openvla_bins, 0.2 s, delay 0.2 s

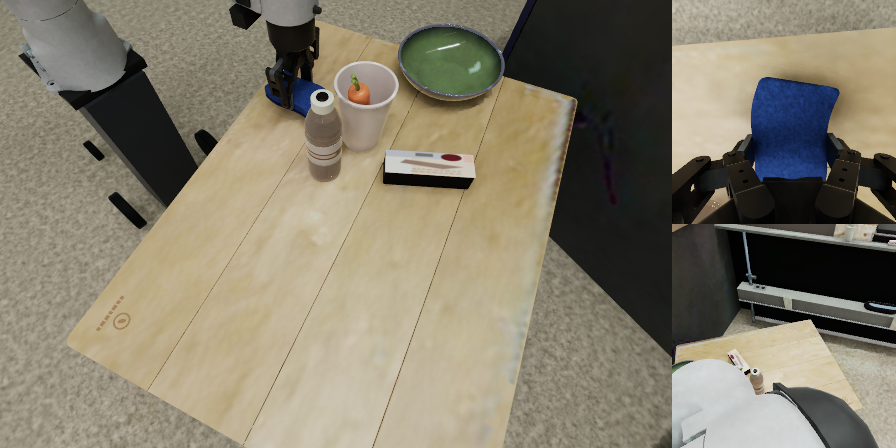R -72 -252 683, -1 45 89, 47 -79 41, 60. Camera 542, 0 -45 -89

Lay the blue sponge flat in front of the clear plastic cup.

131 134 130 128 128 127 61
